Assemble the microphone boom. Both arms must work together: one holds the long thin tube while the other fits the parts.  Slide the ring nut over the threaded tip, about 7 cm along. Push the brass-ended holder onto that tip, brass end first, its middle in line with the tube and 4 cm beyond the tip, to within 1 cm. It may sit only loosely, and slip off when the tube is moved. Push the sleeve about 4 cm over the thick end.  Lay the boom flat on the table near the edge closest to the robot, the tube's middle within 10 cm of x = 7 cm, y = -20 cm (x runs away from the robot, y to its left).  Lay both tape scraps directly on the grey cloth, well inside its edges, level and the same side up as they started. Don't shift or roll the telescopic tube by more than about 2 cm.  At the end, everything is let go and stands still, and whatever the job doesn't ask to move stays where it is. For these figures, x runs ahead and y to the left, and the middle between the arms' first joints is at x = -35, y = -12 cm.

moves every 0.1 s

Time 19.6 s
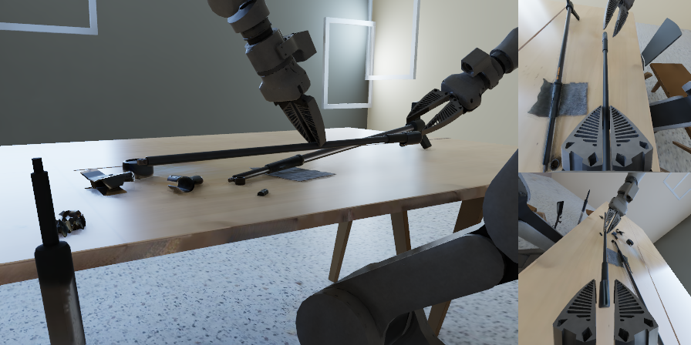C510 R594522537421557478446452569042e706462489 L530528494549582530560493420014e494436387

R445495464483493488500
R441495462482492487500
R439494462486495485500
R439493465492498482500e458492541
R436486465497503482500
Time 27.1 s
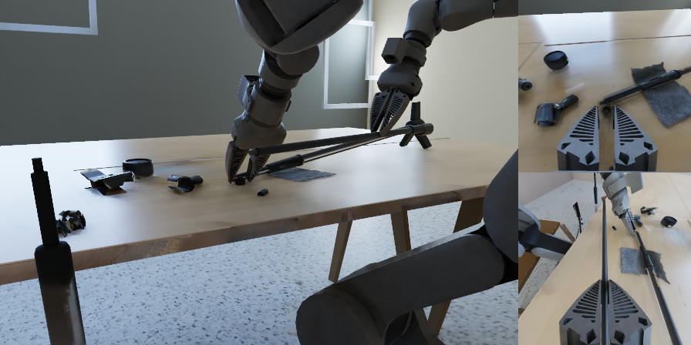C510 R570526528458581459427496568014e678457518 L489548500473577558591501541028e503468370

L500500503500500500465
L500498502500500500480
L500499501500500500480
L500499501500500500480
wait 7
L500491497
L499482495
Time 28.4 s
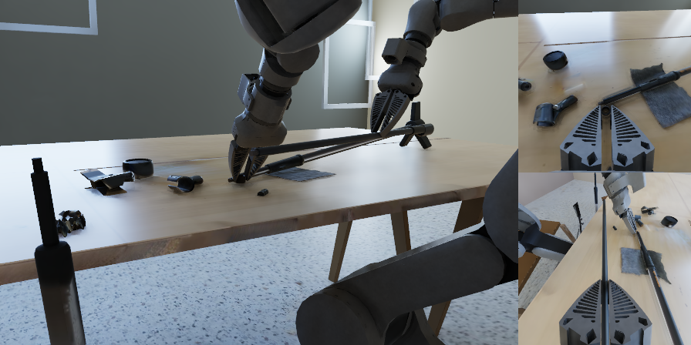C510 R570526528458581459427496568014e679457518 L490548501474577558591500541020e503468370

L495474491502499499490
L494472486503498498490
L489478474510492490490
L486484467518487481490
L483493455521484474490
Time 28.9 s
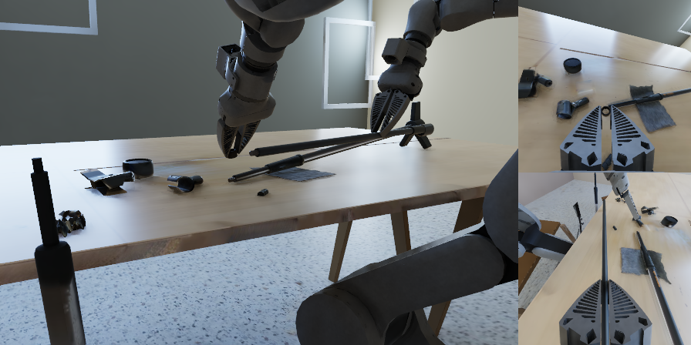C510 R570526528458581459427496568014e679457518 L485532492480568570583473550020e505460351

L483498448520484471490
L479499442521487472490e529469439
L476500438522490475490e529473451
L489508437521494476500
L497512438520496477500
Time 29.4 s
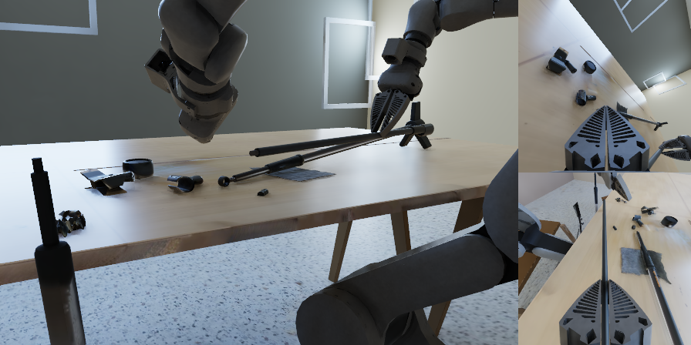C510 R570526528458581459427496568014e679457518 L475523469492539592551423537000e516448326

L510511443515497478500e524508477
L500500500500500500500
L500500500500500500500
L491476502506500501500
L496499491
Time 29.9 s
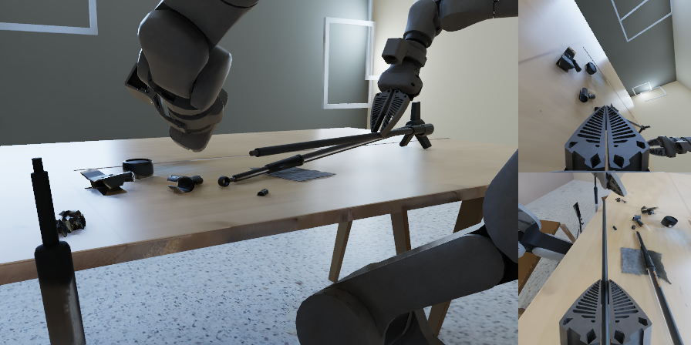C510 R570526528458581459427496568014e679457518 L474522462494531595543415531000e520449322

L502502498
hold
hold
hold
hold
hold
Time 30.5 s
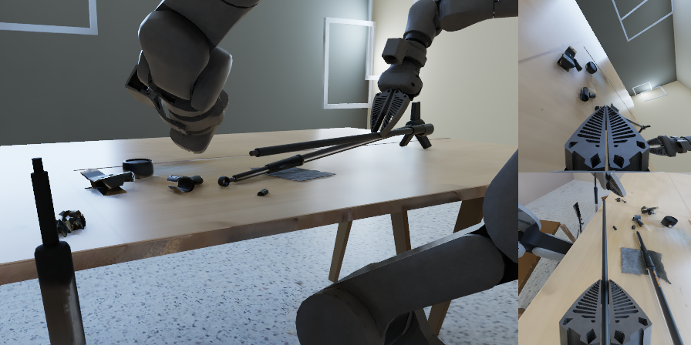C510 R570526528458581459427496568014e679457518 L474522461494531595543415531000e520449322

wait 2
L502502503497500501535
L503503506493500503535
L506506513486501506526e499502501
L508508517480502508506e494505506
L512506524477505510500
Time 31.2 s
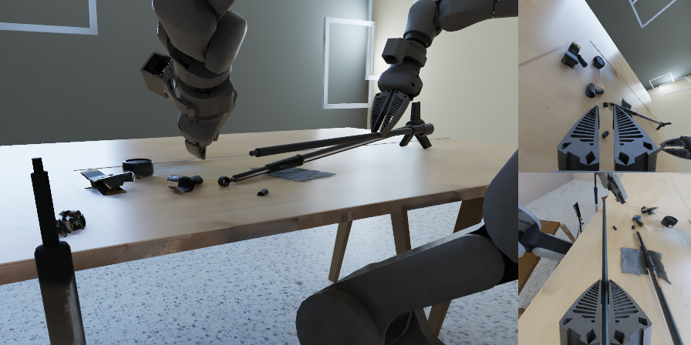C510 R570526528458581459427496568014e679457518 L478529465492553584549429550033e517449325

L511503528475506511500
L504493532475507514500e469521545
L502488538476508515500e466528561
L508490544477509516500e465524576
L505489548479509519500e461494585
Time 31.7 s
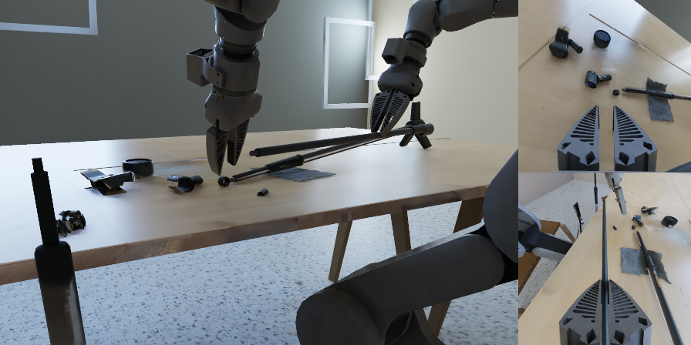C510 R570526528458581459427496568014e679457518 L485538475487585551567469568033e504455349

L503486544484508517500
L494483537487505515500e468426574
L486481528491503512500e478427561
L482480523493502511500e487438552
L481476519498500508500e495460531
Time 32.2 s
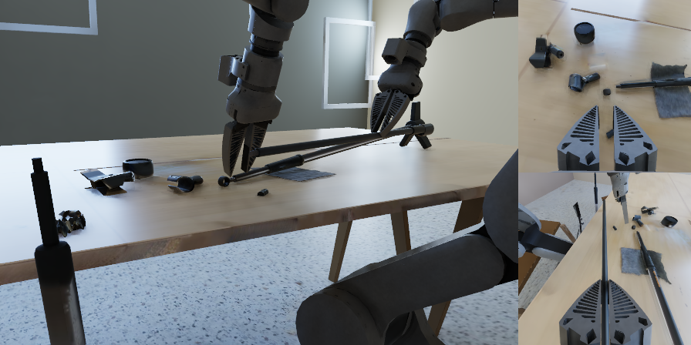C510 R570526528458581459427496568014e679457518 L488539485477591535576494565033e493436376

L486477516502500505500
L495492506
L499499501
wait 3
L496507505500499501500
L493513509500498501500
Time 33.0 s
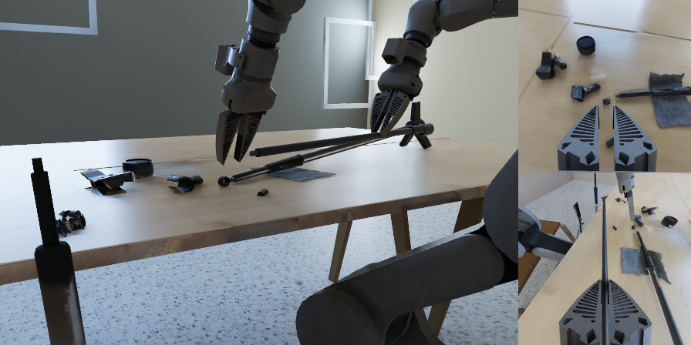C510 R570526528458581459427496568014e679457518 L485537489474590536575495566033e493432380

L492522513500497500500
L491527515500497500500e503503524
L494523512e502498522
L492509513501498501500
L493505509
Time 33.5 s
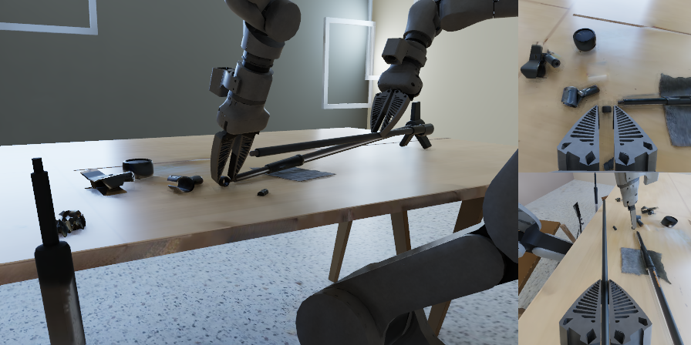C510 R570526528458581459427496568014e679457518 L481546494473590535573496568033e494434388

L497508505
L499507502500500500466e501495506
L500504501500500500466e500494505
L498496503501500500479
L499498502501500500479
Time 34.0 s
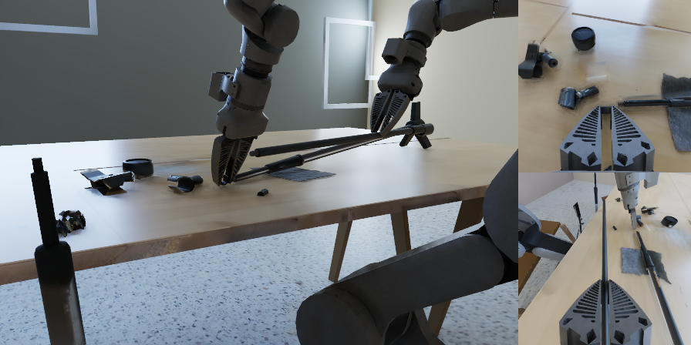C510 R570526528458581459427496568014e679457518 L481548494473590535573495568021e494433390

L499499501500500500479
L500500501
hold
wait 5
L500491497
L500483495
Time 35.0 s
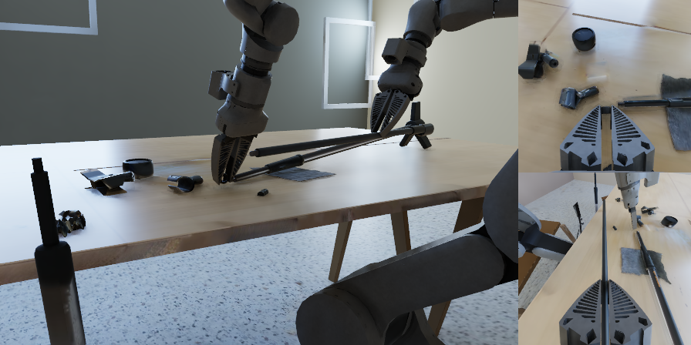C510 R570526528458581459427496568014e679457518 L481547494473590535573495568021e494432389

L499474490
L499470486500502500490
L498475479497515499490e498469481
L496481474493527498490e500466484
L490479467493535498490
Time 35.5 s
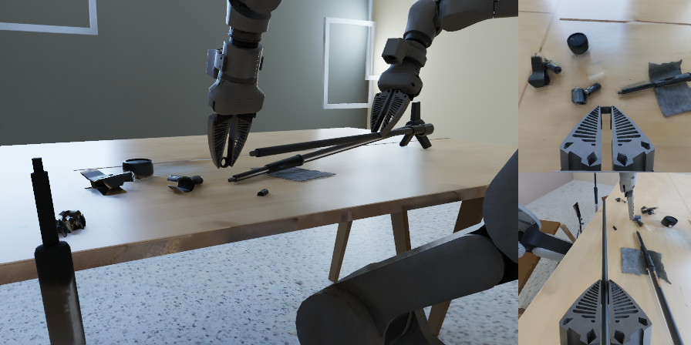C510 R570526528458581459427496568014e679457518 L482537485485592536588496547021e493421382

L491482460494538498490
L493485448493538498490
L495484442492540499490
L497481432489543500490e506473475
L499478420485547502490e508468474
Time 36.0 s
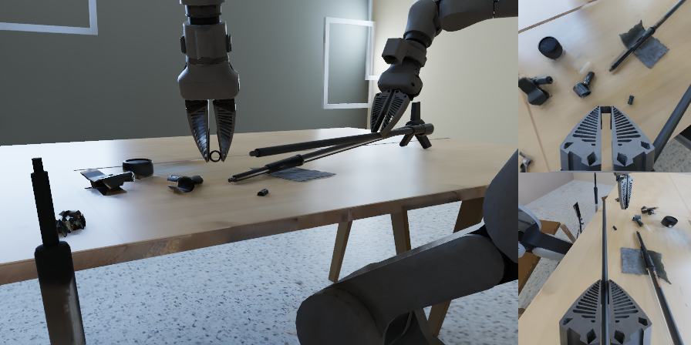C510 R570526528458581459427496568014e679457518 L479532467505595530600497495021e494413372

L506476420486547501490e508471472
L514476425488546500490e509476469
L527481436491542498490e508484469
L536486452495536496490e507491471
L529491479500521496490
